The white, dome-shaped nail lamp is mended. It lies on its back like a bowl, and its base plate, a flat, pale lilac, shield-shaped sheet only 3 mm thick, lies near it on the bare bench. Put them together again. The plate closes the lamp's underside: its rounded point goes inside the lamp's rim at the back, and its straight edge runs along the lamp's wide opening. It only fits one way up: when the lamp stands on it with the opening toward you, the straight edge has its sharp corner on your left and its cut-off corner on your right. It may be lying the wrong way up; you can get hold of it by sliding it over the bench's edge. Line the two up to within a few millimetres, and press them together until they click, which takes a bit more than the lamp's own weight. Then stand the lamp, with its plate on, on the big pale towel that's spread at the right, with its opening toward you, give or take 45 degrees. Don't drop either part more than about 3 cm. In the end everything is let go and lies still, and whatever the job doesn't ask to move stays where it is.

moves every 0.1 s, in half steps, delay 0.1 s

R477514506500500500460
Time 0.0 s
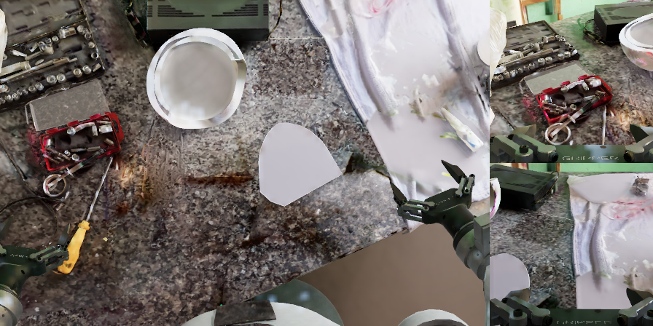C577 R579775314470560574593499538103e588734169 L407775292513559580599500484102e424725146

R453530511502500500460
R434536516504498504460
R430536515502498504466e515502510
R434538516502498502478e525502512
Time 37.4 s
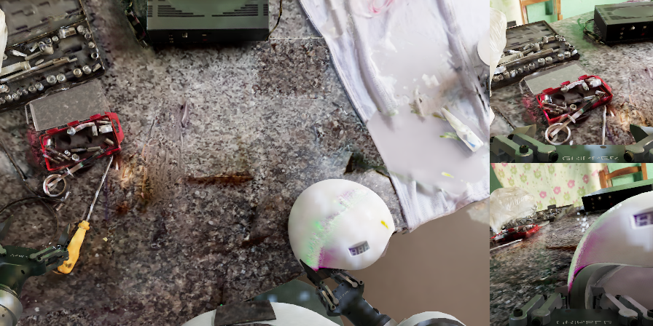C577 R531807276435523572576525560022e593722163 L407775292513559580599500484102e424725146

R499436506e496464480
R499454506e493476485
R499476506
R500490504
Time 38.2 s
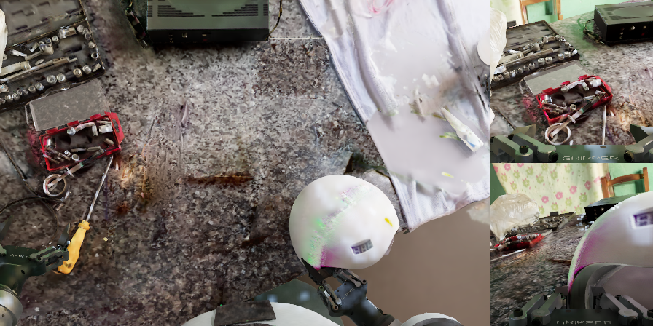C577 R530799277435522573576524561022e592718161 L407775292513559580599500484102e424725146

hold
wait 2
R507496527500504500490
R515494552500508502490
R521490572502510500490
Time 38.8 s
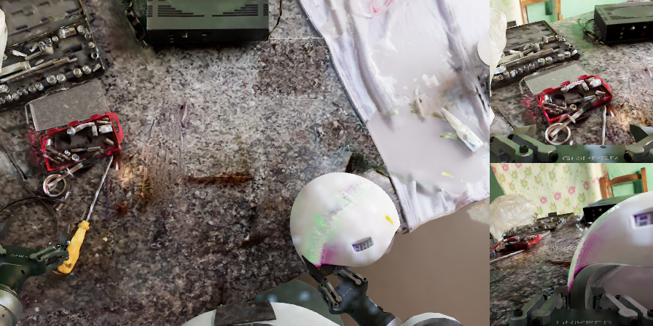C577 R532799281437522574577525558022e592720162 L407775292513559580599500484102e424725146

R521492574500510500490
R521490574500508500490
R521490574502508500490
R523490577502508500490
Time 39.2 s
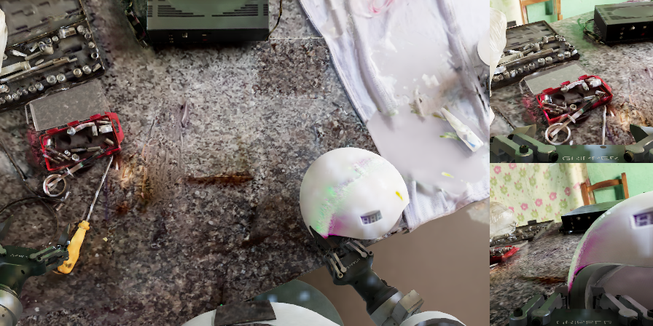C577 R536798294441522578581525554022e592726165 L407775292513559580599500484102e424725146

R523492577500510500490
R515492552502506498490
R515490552502506500490
R520494562500508500490
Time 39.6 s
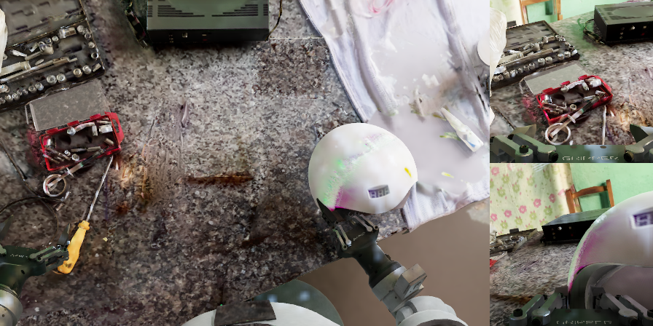C577 R539796307446522581583525549022e592733170 L407775292513559580599500484102e424725146

R525492577502510500490
R517494552502506500490
R517496552500506498490
R520500562498508498490
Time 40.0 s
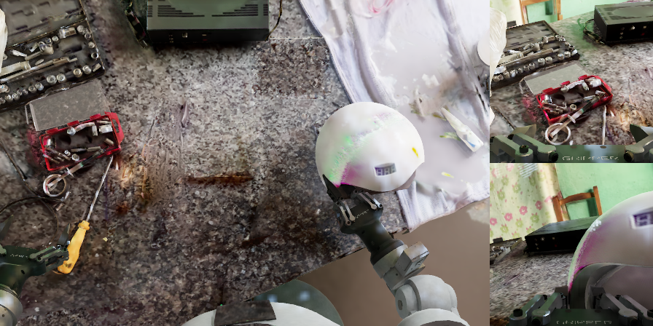C577 R543795318450522584586525544022e591740175 L407775292513559580599500484102e424725146

R525492577500510500490
R517494552500506500490
R517500552502506500490
R522506562500508500490
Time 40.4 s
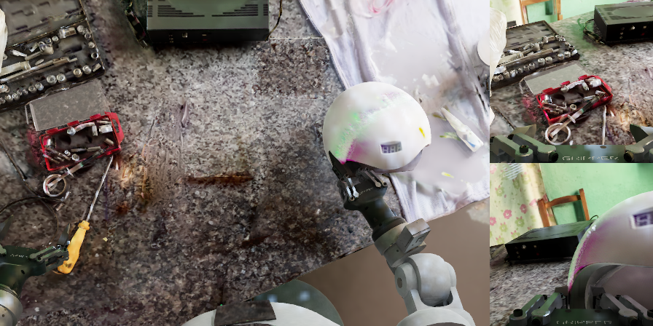C577 R546794330455522586588525540022e591746182 L407775292513559580599500484102e424725146

R525504577500512500490
R513500552500508500490
R511504549500506500490
R518512560498508500490
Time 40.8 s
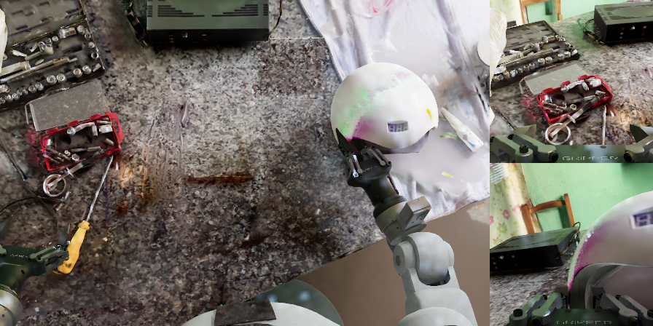C577 R550795341460522589590525535022e589752189 L407775292513559580599500484102e424725146

R523510575500510500490
R515506554500508500490
R513508552500508500490
R516512562500508500490e499524550
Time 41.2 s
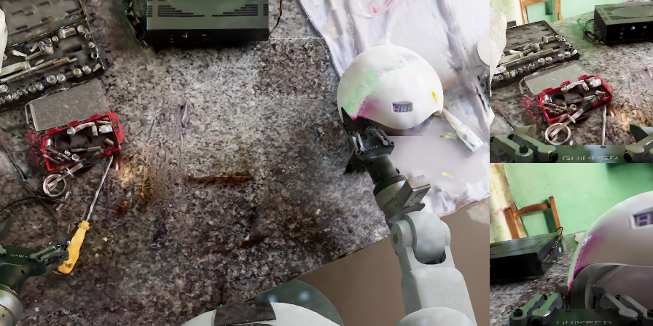C577 R554796353466522591592525529022e587758197 L407775292513559580599500484102e424725146

R521512574500510500490e500528562
R515508552500506500490
R515508550500506500490
R518512562498508500490
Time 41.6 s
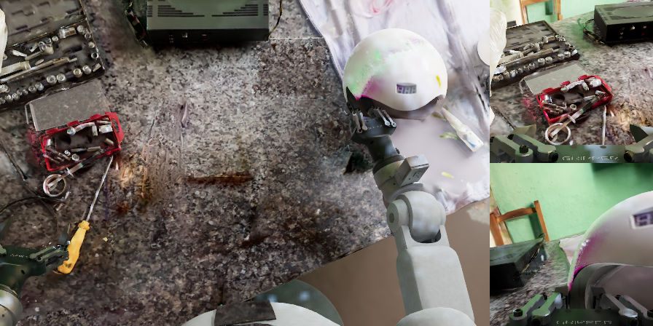C577 R557798364470522593594526524022e586762207 L407775292513559580599500484102e424725146

R521510574500512500490
R513506552500508500490
R513512550500506500490e501510546
R517518556500506500490e505510555
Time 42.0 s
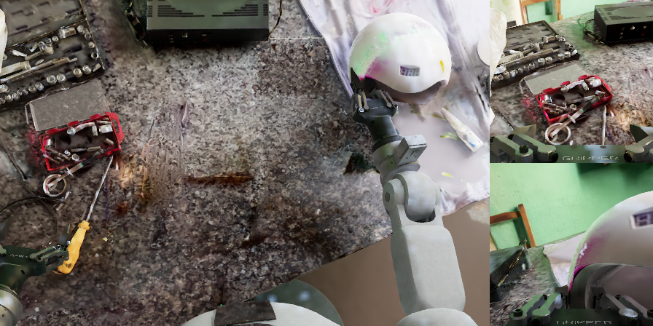C577 R560800375476522595595527517022e584766216 L407775292513559580599500484102e424725146

R518514558500506498490
R515514548
R510518537
R507518531500502500490
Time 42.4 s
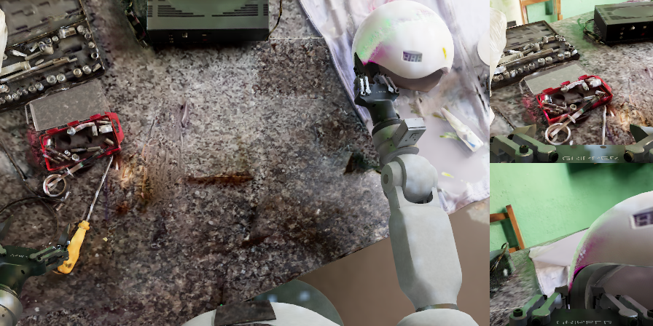C577 R564803384479522595595526515022e584767224 L407775292513559580599500484102e424725146

R506512523
R504512519
R505512515e512498517
R503512512e512496517
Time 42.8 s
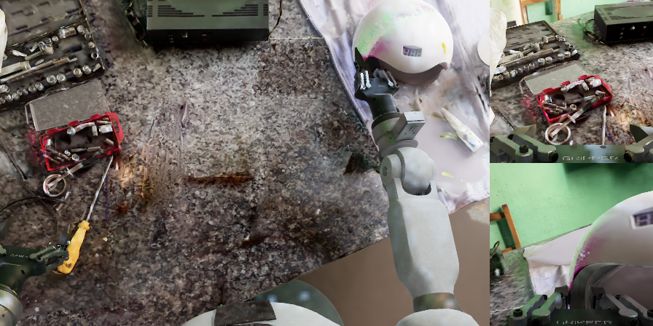C577 R564805387480522596595527514022e584768228 L407775292513559580599500484102e424725146

R503510510
R505506511
R505506509
R503508508
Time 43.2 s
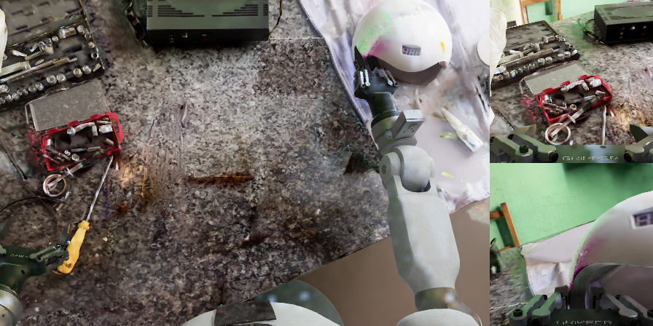C577 R565807389480522595595526514022e584767230 L407775292513559580599500484102e424725146

R501508506
R502504504
hold
hold
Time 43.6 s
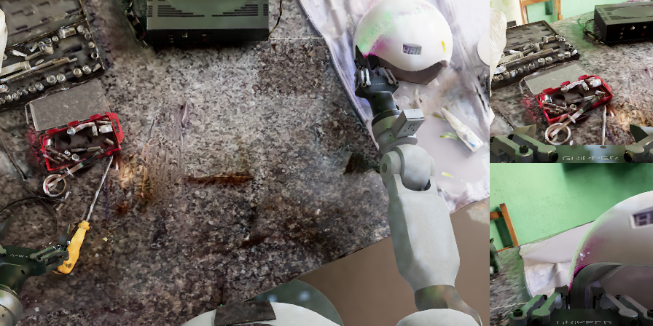C577 R565808389480522596595526514022e584767231 L407775292513559580599500484102e424725146

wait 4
R500502500498500500532
R500502500500500500532
R500500500500500500527
R500504498498500500510
R500506498
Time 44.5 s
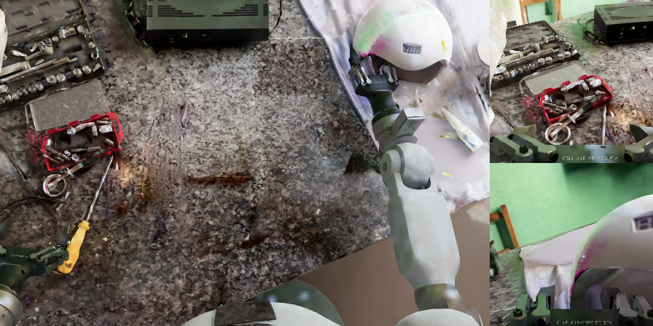C577 R565807390480521596595526514051e584767231 L407775292513559580599500484102e424725146

hold
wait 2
R502496484
R505492470
R510488455
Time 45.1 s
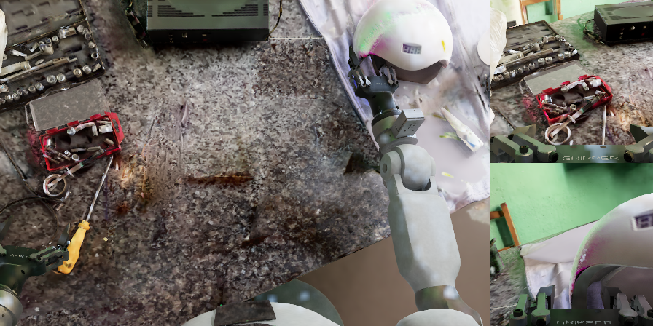C577 R565807387479522595595526515051e585767228 L407775292513559580599500484102e424725146

R515480447
R516466441
R514454439
R514436441
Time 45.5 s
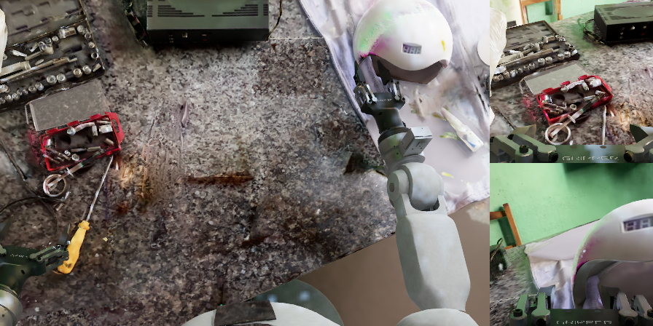C577 R567803377480522595595526514051e588765218 L407775292513559580599500484102e424725146

R514428443
R513430453
R510440461
R506466478
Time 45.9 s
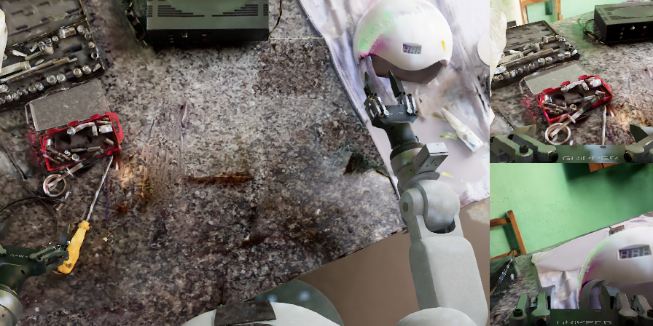C577 R569791367480522595595526514051e592760207 L407775292513559580599500484102e424725146

R503486492
hold
hold
hold
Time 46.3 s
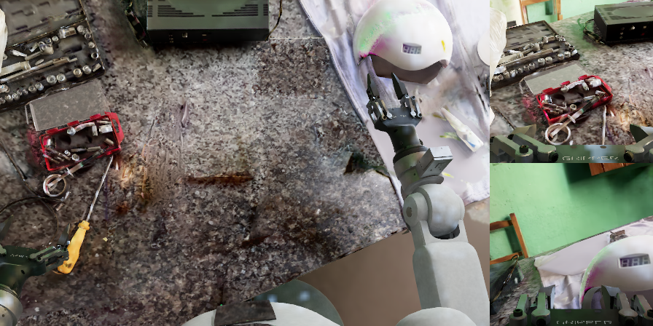C577 R570788365480522595595526514051e593759204 L407775292513559580599500484102e424725146

hold
hold
hold
hold
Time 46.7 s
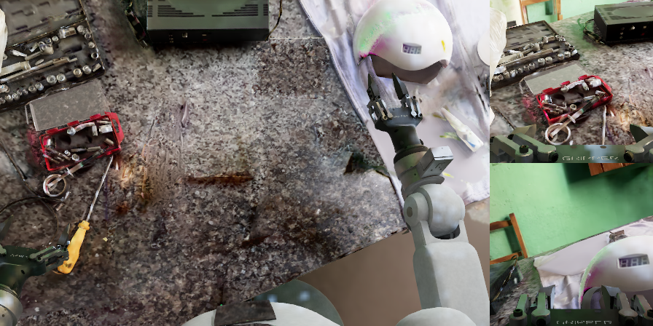C577 R570788365480522595595526514051e593759204 L407775292513559580599500484102e424725146

hold
hold
hold
hold
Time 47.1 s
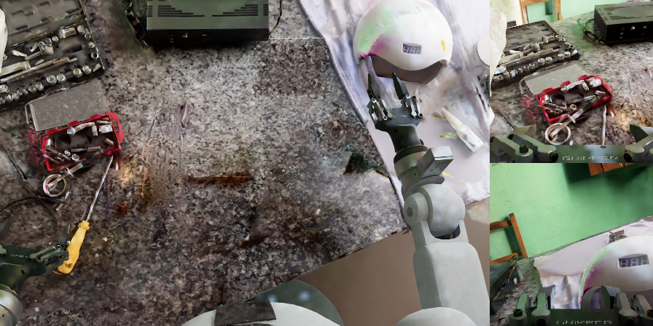C577 R570788365480522595595526514051e593759204 L407775292513559580599500484102e424725146

hold
hold
hold
hold
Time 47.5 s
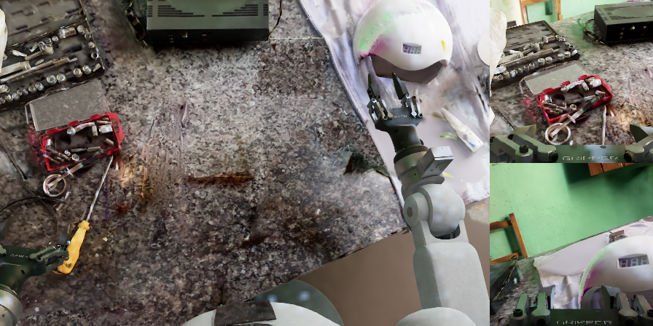C577 R570788365480522595595526514051e593759204 L407775292513559580599500484102e424725146

done
